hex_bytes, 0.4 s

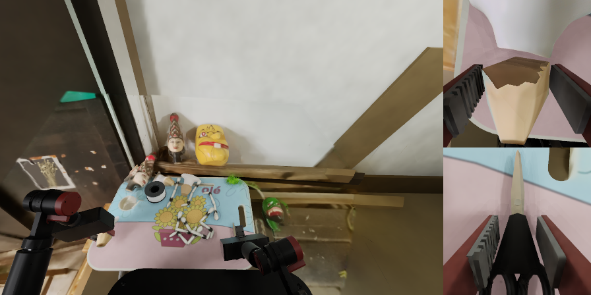R 83 716 312, -8 84 53, 99 -1 16, 28. L -391 690 308, 8 98 17, 96 -13 26, 50. Base. Camera 739, 2 65 76, 100 -4 0

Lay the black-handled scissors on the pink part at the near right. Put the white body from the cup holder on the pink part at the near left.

7B67F87EC7F47FF818FFF7B77D080E7F67E3869E45800800800
